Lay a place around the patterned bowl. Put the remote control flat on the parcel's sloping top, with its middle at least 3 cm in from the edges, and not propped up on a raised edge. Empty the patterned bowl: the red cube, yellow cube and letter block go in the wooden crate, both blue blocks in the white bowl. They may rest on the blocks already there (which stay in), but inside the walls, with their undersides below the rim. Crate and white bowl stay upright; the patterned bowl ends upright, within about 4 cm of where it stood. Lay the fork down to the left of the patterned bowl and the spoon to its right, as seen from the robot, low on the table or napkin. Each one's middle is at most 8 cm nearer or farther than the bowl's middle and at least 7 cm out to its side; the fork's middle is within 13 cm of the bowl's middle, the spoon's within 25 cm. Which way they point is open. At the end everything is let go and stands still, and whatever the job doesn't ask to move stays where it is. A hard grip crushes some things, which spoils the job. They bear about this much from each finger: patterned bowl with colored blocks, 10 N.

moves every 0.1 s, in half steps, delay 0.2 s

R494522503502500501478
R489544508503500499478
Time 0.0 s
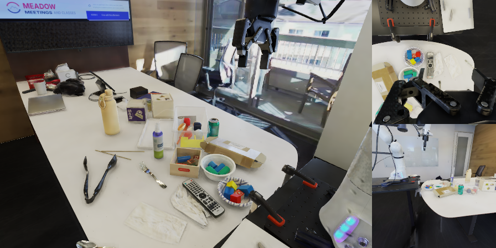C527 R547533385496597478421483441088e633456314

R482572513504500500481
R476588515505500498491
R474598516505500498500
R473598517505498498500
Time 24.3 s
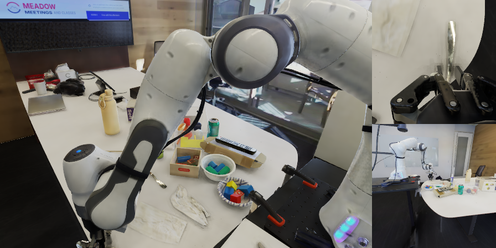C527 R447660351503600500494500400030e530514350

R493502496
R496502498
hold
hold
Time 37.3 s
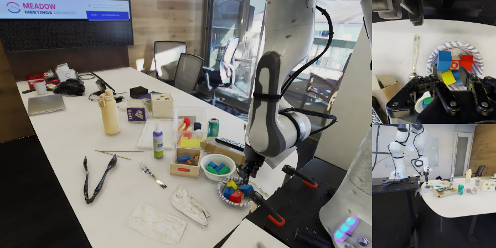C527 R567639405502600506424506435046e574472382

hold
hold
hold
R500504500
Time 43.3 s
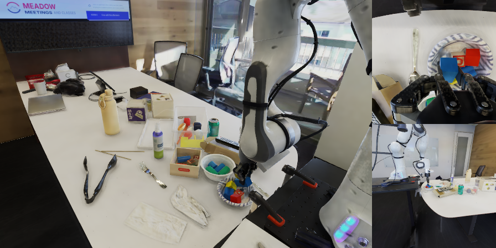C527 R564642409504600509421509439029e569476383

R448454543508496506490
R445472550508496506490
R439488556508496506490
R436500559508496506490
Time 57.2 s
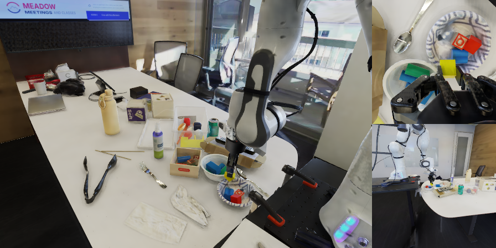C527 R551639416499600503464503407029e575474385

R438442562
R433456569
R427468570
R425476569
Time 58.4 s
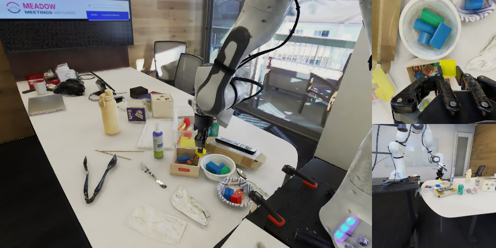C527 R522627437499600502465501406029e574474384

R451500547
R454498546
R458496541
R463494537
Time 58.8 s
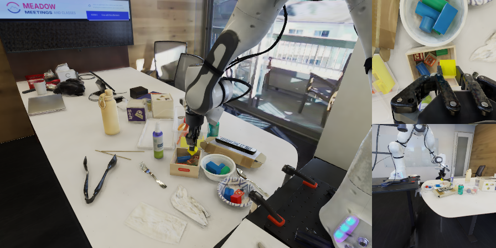C527 R514629442499600501465501406029e571478387

R469494533
R473492531
R475492530
R476490528
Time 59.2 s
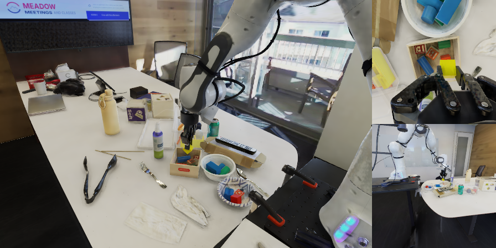C527 R509629445499600501465501406029e569481388

R476490528
R479490527
R485490524
R489490521
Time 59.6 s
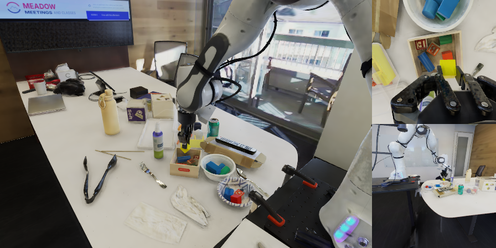C527 R507629447499600501465501406029e568483389

R493490519
R495488518
R496488516
R496486516
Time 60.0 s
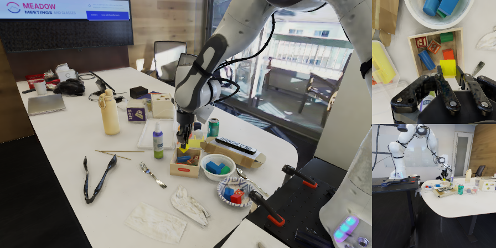C527 R505630448499600501465501406029e567484389

R497488514
R499492511
R500498504
hold
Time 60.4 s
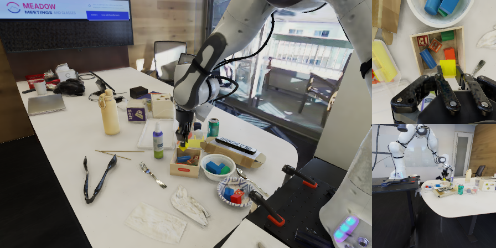C527 R505628449500600501465501406029e567484389

hold
hold
hold
hold
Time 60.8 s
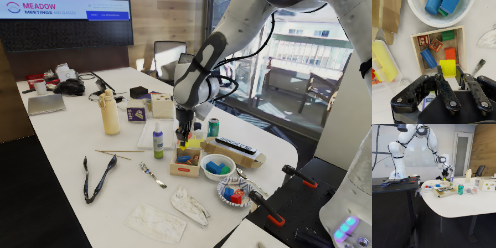C527 R505628450500600500464500407029e568484390

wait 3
R503508504505506512490
R503518506509514525490
R506526505516520535490
R515534501517522541490
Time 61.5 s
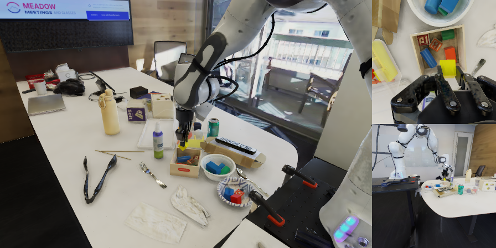C527 R504629450497600501463500407029e568485391

R516542495516518531490
R513548493511512522490
R505554494507506513490
R496554495503502508490
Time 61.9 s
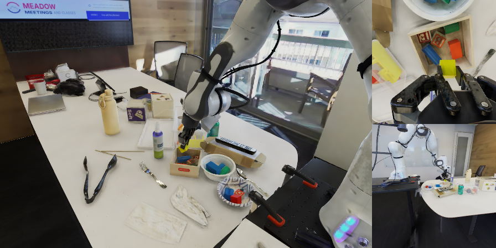C527 R505634452481598510454500411029e571487394

R492550498
R491540504
R490532511
R490526511
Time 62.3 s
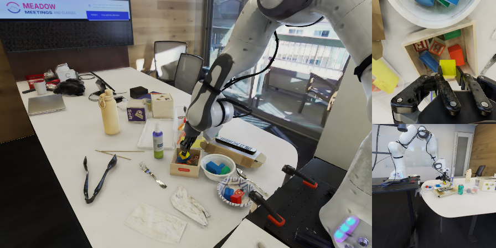C527 R506642450479597510452499412029e570492398

R491522509
R494522508505498503490
R494522508505498503490
R495522506
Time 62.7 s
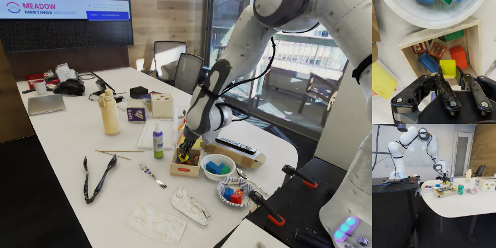C527 R505646451478597510452498412029e569496399

R495520506
R495514506
R495508506
R496504507
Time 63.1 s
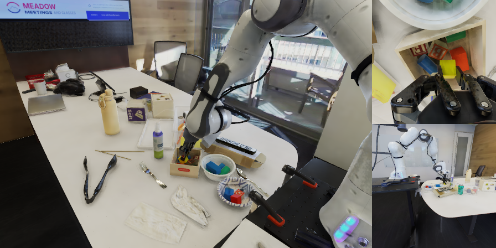C527 R505649451478597510452498412029e569498400

R497500505
R498500504
hold
hold
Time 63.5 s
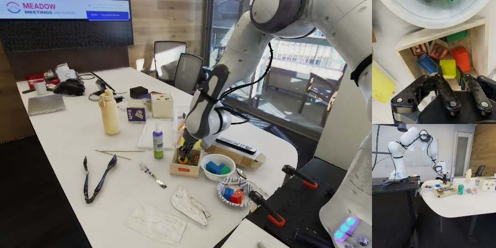C527 R505649451477597511452498412029e568499400

hold
R503500499501500498514
R503500499501500498512
R503498499500500500512
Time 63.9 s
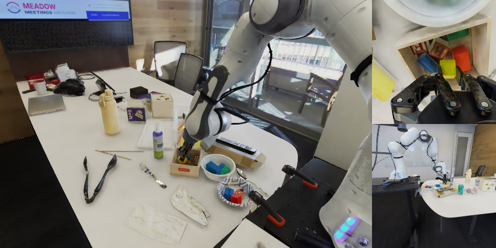C527 R504650452477597512453500412029e568499400

R503498499500500500505
hold
hold
hold
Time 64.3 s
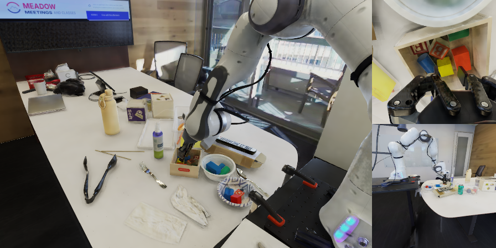C527 R504650452477597512453500412041e567499400

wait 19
R503480499
R505458498
R515440488498500499508
R528426476499498497508
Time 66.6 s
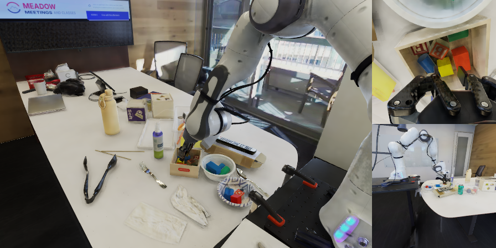C527 R505649452477596512453500412041e568498400

R547434457497496494506
R560446441494494490500
R568462430492492489500
R572474427492490489500
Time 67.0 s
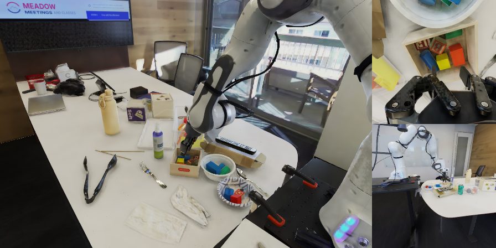C527 R507640449477596513454500411049e571490397

R572484427494490490500
R571490429494490490500
R567494431496490491500
R565496435497490492500
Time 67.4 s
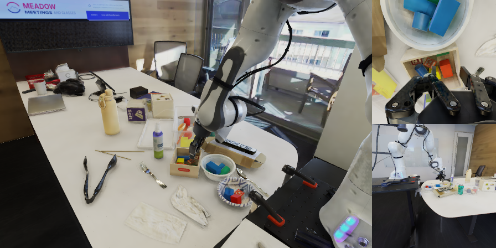C527 R517637439481598508457499410049e575483393

R564498438499492493500
R564500441499492493500
R565504444499490493500
R564506446499490493500
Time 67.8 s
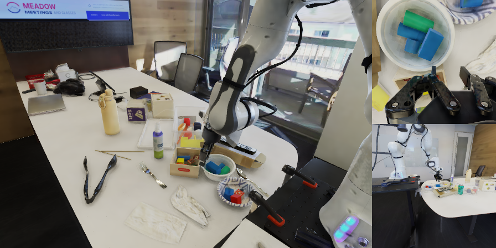C527 R527638428484599504461498408049e577478391

R564508447501490494500
R560508450502492492500
R542504468503494495500
R534502473503494495500
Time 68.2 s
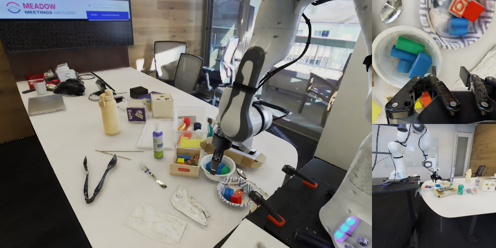C527 R538640417488599501465497406049e578476390

R527500478503492495500
R528502481503492495500
R523500487502494496500
R518500491504496497500
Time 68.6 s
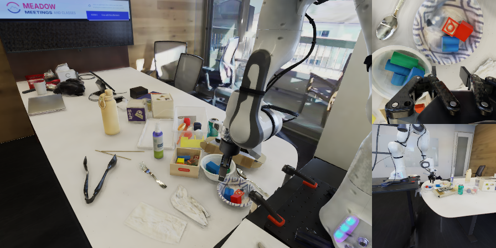C527 R543641411490600500467497406049e577476389

R513500496
R512500499504496497500
R510500498504496497500
R507500499504496497500
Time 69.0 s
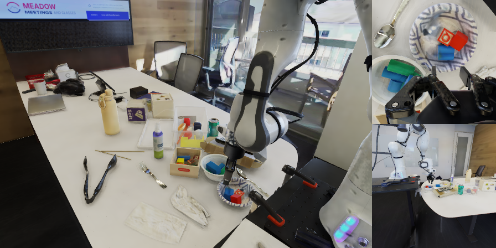C527 R547642408492600500468497405049e577476388

R506500501504496497500
R505500503
R501498507
R499498511
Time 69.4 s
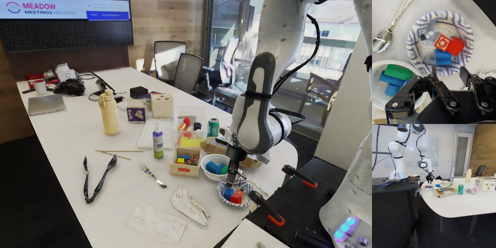C527 R549643405493600499469497405049e576476388

R497496514
R496496516
R494496515
R494496515
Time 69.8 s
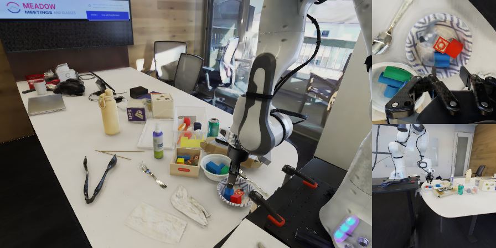C527 R550643404493600499469497405049e576476388

R493498514
R494498511
R494500508
R495502504
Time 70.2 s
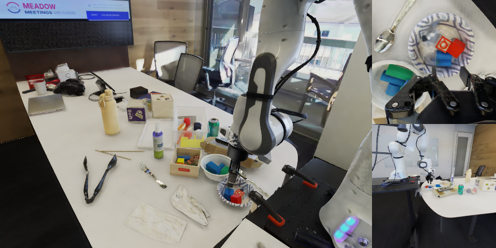C527 R550642406493600501471499404049e575476387

R496502503
hold
R499504497
R501504498
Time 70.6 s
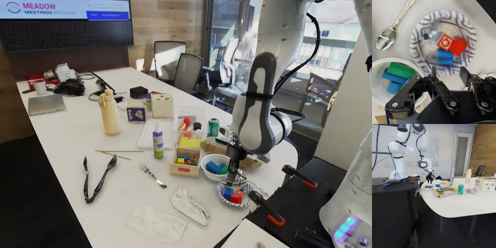C527 R549642407493600501471499404049e575475387

R501504498
R501504498
R501504498
R501504498
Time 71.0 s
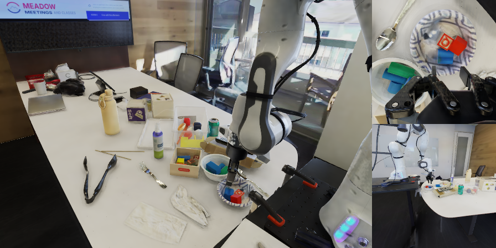C527 R549642407493600501470499405049e575475387

R501504498
R501504498
R501504498
R501504498
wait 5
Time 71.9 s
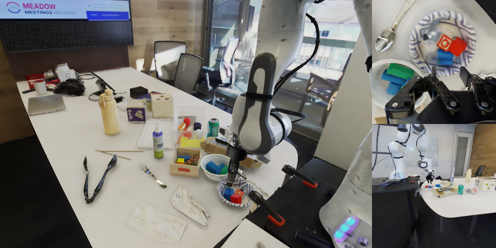C527 R549642406493600501470499405049e575476387

hold
R498518499497504496500
R498538499495508493500
R496552500495508493500
R496556503497508494500
R498552504497506496500
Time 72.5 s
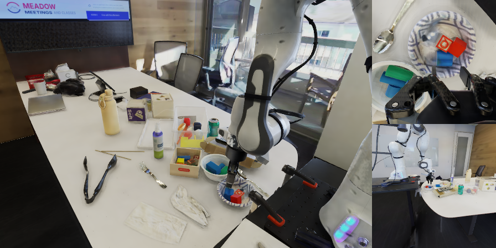C527 R549644406495600499469498405049e574477388

R501540503
R500532504
R499526506
R499522506
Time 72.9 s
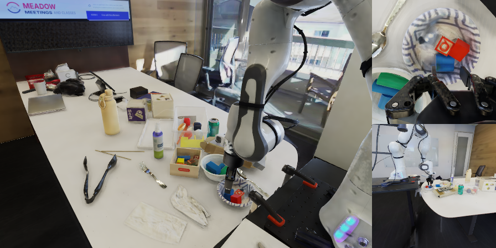C527 R549651405497600497468496405049e570483391

R499522506
R499522506504504500500
R499522506506504501500
R499516506505504503500
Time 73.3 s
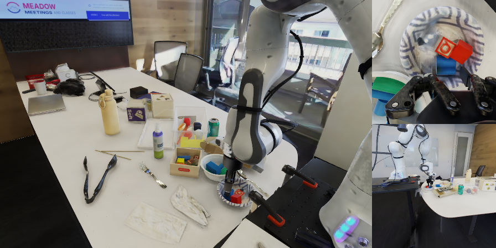C527 R549654405498600496467495406049e569486393

R499510506505504503500
R499506506505504503500
R498502508505504503500
R498500508505504503500
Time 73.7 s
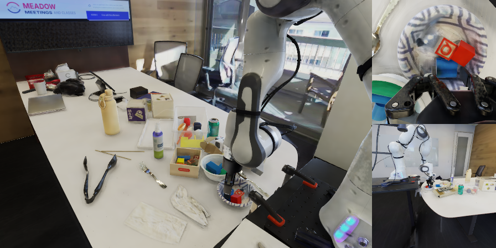C527 R549657405498600496467496406049e568488394

R499500506
hold
hold
R503500499501498498460
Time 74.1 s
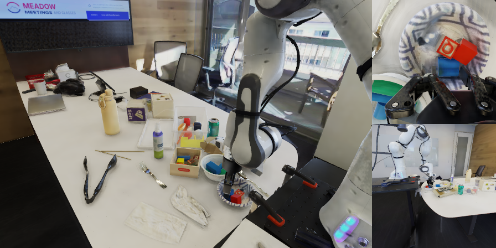C527 R548657406497600498466497406049e567489394

R504498497501498498460
R504496500500498500460
R504496500500498500464
R504496500500498500464
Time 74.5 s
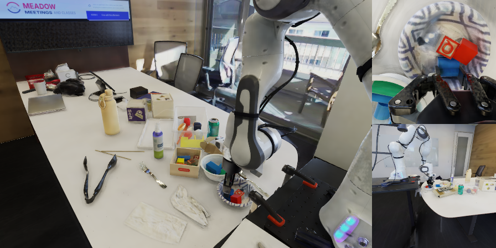C527 R548657406497600499465498406037e566489393

R503496499500498500464
R503496499
hold
hold
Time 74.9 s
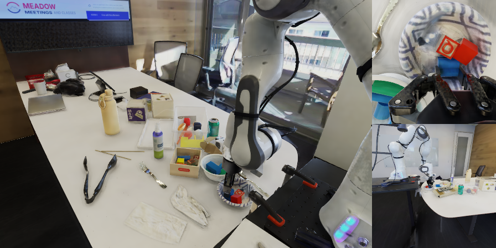C527 R548657406497600499466498406037e566489393

hold
hold
hold
hold
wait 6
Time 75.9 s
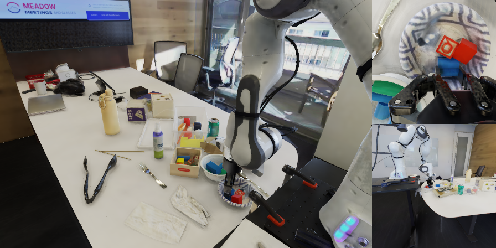C527 R549657406497600499466498406037e567489393

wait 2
R498478499
R500456500
R500428504
R503410508
R503408515496504498490
R503412520496506498490
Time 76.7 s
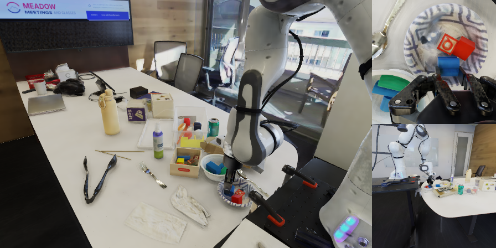C527 R549652407496600500466499406037e569484391

R502432522496522500490
R502448522496536500490
R500466522496548500490
R497476523496554498490
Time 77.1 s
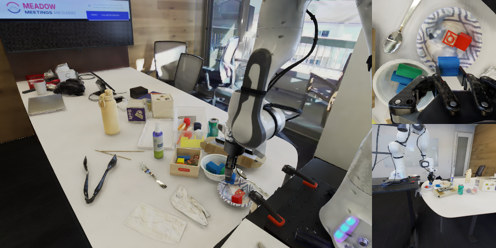C527 R549640412496600500461499408037e576474386

R492482528496558498490
R490484533498558499490
R485486542497560501490
R486490549497560501490
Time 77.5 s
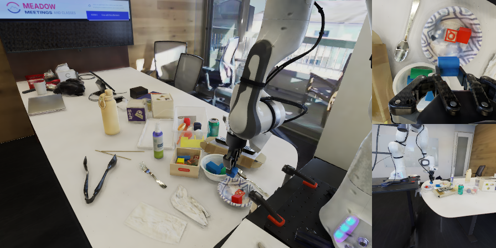C527 R551636416496600501439498421037e579471384

R487492552496560498490
R487494554496560498490
R487496556496560498490
R485498555498558499490
